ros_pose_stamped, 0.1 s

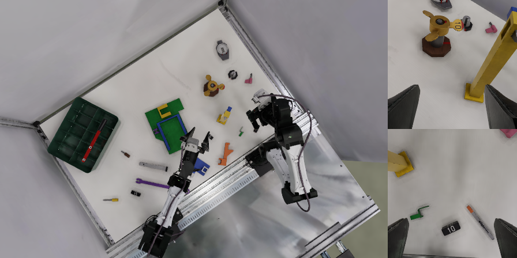R 188 -338 218, 65 4 -76, 6 -100 0, 85. L 256 -87 204, 60 -80 -8, -77 -60 21, 62. Camera 205 -15 1425, 6 -4 -100, -56 -83 0
right_pose: {position: {x: 0.1882, y: -0.3377, z: 0.2180}, orientation: {x: -0.937, y: -0.029, z: -0.349, w: 0.011}}
right_gripper: {position: 0.0850}
left_pose: {position: {x: 0.2556, y: -0.0875, z: 0.2036}, orientation: {x: 0.690, y: -0.257, z: 0.569, w: 0.366}}
left_gripper: {position: 0.0617}

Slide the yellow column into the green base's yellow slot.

right_pose: {position: {x: 0.1898, y: -0.3356, z: 0.2197}, orientation: {x: -0.933, y: -0.046, z: -0.358, w: 0.016}}
left_pose: {position: {x: 0.2495, y: -0.1081, z: 0.2014}, orientation: {x: 0.651, y: -0.277, z: 0.600, w: 0.373}}
left_gripper: {position: 0.0614}
